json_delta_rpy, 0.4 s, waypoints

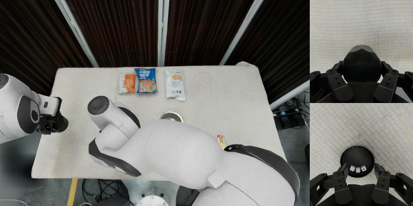R 396 212 63, -2 0 -100, -53 -85 1, 51. L 402 470 145, -1 1 -100, -100 -9 1, 68. Camera 208 24 882, 41 3 -91, 10 -99 1

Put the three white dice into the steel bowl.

{"right": {"position": {"x": 5.3, "y": 6.6, "z": -16.0}, "rotation": {"roll": 0.2, "pitch": -0.7, "yaw": -1.1}}, "left": {"position": {"x": -0.4, "y": -0.1, "z": 0.6}, "rotation": {"roll": 0.1, "pitch": -0.1, "yaw": 0.0}, "grip": 0.33}}
